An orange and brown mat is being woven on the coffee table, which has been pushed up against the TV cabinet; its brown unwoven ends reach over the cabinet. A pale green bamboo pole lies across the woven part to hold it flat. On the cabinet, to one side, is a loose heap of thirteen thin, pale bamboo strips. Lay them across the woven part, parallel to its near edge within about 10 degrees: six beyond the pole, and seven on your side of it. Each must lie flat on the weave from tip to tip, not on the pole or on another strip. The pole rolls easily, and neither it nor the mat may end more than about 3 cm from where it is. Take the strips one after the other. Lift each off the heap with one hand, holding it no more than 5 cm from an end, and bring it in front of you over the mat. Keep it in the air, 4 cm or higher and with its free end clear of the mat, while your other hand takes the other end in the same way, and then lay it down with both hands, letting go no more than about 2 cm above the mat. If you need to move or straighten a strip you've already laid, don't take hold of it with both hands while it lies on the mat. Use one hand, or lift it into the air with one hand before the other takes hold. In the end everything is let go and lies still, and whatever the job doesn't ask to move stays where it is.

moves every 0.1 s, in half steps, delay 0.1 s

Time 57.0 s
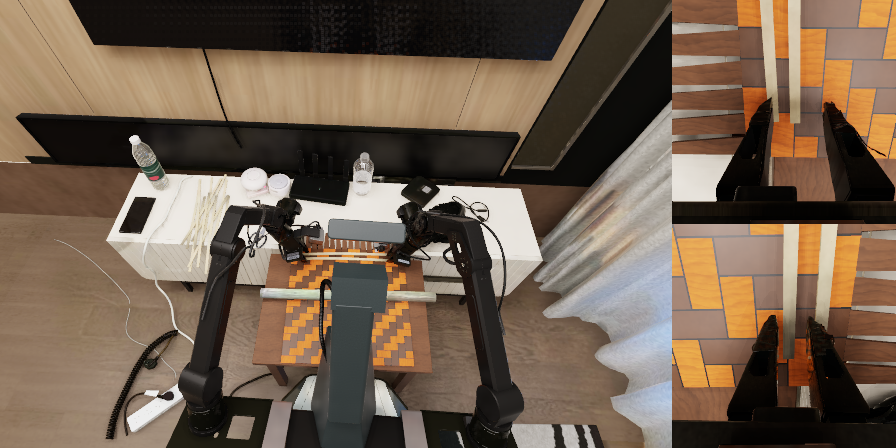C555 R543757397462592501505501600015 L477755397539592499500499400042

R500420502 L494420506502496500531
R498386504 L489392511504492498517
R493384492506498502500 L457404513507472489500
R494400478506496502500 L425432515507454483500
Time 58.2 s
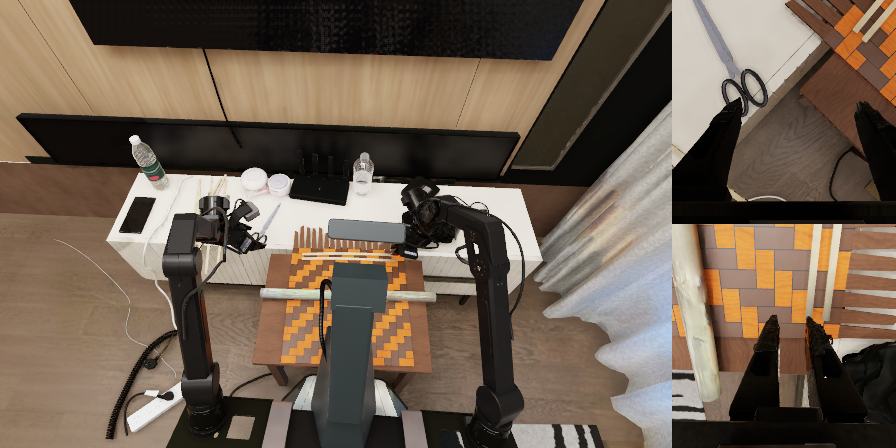C555 R543733390462592500502500600014 L439731402546576545570500429079

L396488501517446491500
L396490501518446493500
L398490499518446495500
L398490501520446495500
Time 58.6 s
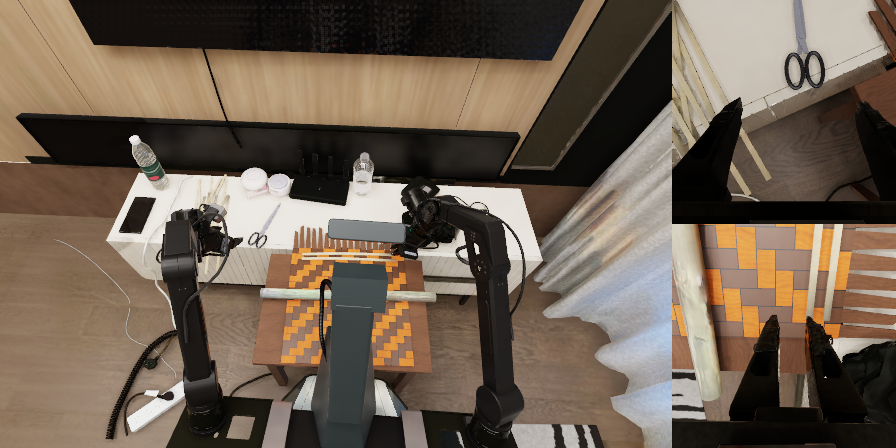C555 R543733390462593500501500600014 L422729403533568565589499455079

L400492501520448497500
L404498499516450499500
L420500498512458501500
L434496499512464501500
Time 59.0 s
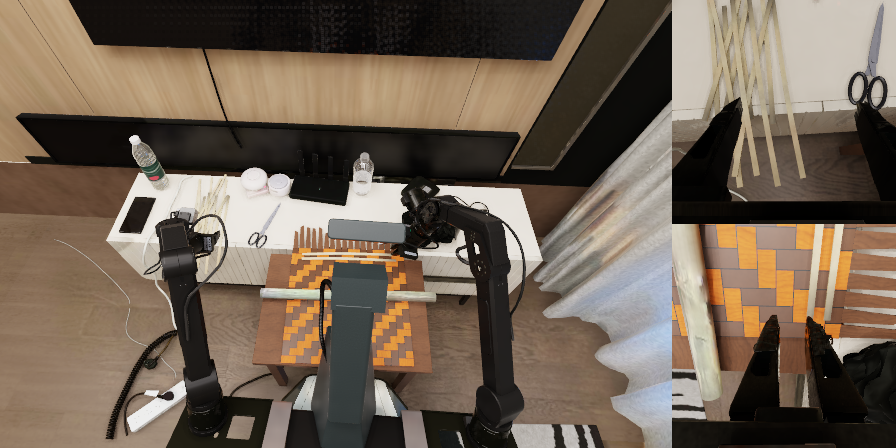C555 R543733390462593500501500600014 L401726404506556583600500493079

L452498499510474499500
L464500499506482500500
L478500498502490500500
L488500499
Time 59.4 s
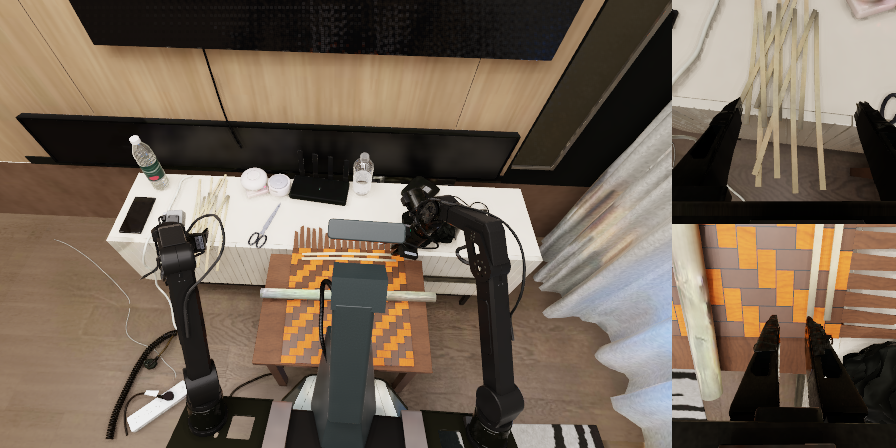C555 R543733390462593500501500600014 L393726405493551585600500508079

L494498498
L496500500
L496498500
L496498500
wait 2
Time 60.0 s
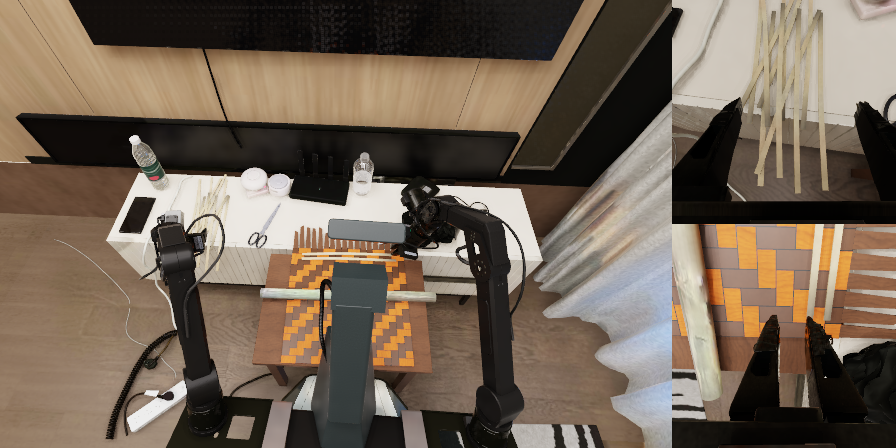C555 R543733390462593500501500600014 L392726404492551585600500509079

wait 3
R500500502500500500515 L498508496494498500460
R500500500500500500515 L497516492486498499460
R498500500500500500509 L497532486472500498460
L497538486464502497469
